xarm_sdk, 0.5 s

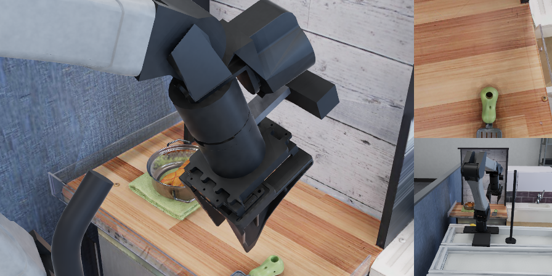R 217 -67 98, 44 -5 -90, -16 -99 -3, 46. Camera -134 -355 515, 61 56 -55, 68 -74 0
arm.set_servo_cartesian([216.7, -67.4, 97.6, -178.3, -25.9, -10.0])
arm.set_gripper_position(527)

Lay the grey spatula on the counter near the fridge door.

arm.set_servo_cartesian([216.4, -72.3, 102.3, -179.4, -25.9, -9.8])
arm.set_gripper_position(521)
